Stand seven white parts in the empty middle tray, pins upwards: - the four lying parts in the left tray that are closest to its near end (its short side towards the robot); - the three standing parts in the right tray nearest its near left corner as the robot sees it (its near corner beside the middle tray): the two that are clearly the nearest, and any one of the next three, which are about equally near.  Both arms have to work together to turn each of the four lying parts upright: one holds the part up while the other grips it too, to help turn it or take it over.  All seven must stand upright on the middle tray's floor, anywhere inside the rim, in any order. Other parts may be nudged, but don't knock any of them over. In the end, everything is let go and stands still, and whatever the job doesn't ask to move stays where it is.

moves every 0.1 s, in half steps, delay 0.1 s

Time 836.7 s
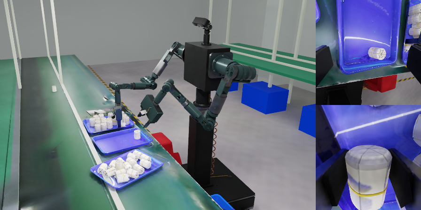C520 R431713731500600499483500599037e491652791 L475673661449581530457446572080e576670641

L453502594516494514500
R501484498 L458500585514496514500e504502495
R501468496498504499490 L466502571513496511500e501504475
R514446473488524491490 L473504552507496509500
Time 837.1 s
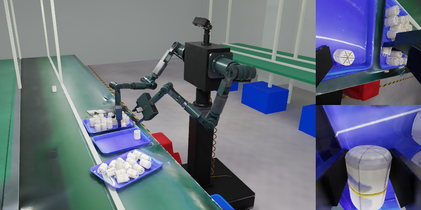C520 R431712731500600500484500599037e491652790 L465674680439571536460434563080e579671643

R526426452479542482490 L480502544506498506500
R539416427470560470490 L488502528505500504500e489500466
R546414415466572460490 L495502509e485498441
R554428405468576448490
